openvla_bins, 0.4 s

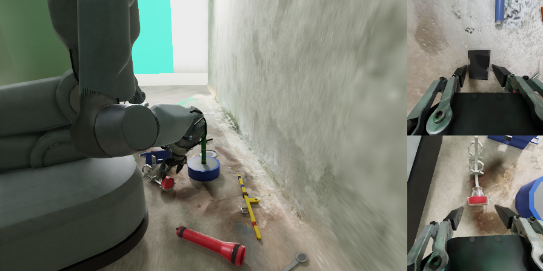R -139 168 897, -31 73 61, 69 -26 67, 73. L -398 29 1441, 3 90 44, 96 11 -28, 58. Camera 558, 0 -93 -36

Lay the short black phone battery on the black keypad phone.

128 128 128 128 128 128 187 128 127 127 128 128 128 134
